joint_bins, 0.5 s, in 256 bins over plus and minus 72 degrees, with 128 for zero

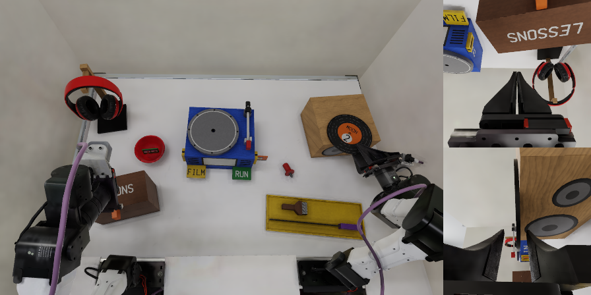R joints -42 110 30 74 -57 85, 369 -419 127, 96 26 -6, -5 -1 -100, 35. L joints -4 48 66 -64 -3 -4, 204 300 258, 70 1 -71, -2 100 -1, 0. Camera 35 49 887, 41 -2 -91, -1 -100 2

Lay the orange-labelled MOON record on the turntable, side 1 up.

128 128 128 128 128 128 0 128 128 128 128 128 128 0
